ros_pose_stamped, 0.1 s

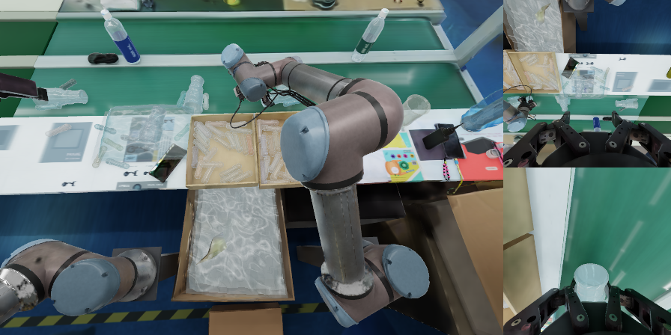R 694 -122 13, 13 -51 -85, 97 26 -1, 57. L 374 442 423, 48 0 -88, 0 100 0, 88. Camera 77 0 755, 36 -3 -93, -4 -100 2
right_pose: {position: {x: 0.6938, y: -0.1223, z: 0.0129}, orientation: {x: 0.585, y: 0.763, z: -0.169, w: 0.216}}
right_gripper: {position: 0.0572}
left_pose: {position: {x: 0.3736, y: 0.4425, z: 0.4227}, orientation: {x: -0.002, y: 0.969, z: -0.001, w: 0.249}}
left_gripper: {position: 0.0875}

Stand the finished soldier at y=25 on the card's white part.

right_pose: {position: {x: 0.6918, y: -0.1213, z: 0.0358}, orientation: {x: 0.586, y: 0.763, z: -0.168, w: 0.217}}
right_gripper: {position: 0.0175}
left_gripper: {position: 0.0876}
